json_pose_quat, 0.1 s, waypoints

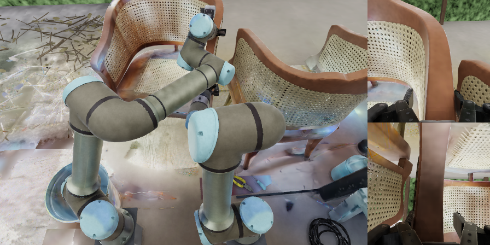R 584 -141 277, 95 -21 -22, 21 98 -5, 60. L 761 -178 414, 77 -27 -58, -29 -95 6, 61. Camera -138 -31 992, 56 0 -83, -2 -100 -2
{"right": {"position": [0.584, -0.141, 0.277], "rotation": [0.617, 0.066, 0.779, -0.085], "gripper": 0.060}, "left": {"position": [0.761, -0.178, 0.414], "rotation": [0.095, 0.881, -0.117, 0.449], "gripper": 0.061}}

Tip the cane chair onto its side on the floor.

{"right": {"position": [0.580, -0.154, 0.264], "rotation": [0.617, 0.067, 0.779, -0.084]}, "left": {"position": [0.755, -0.194, 0.403], "rotation": [0.088, 0.880, -0.117, 0.451], "gripper": 0.060}}
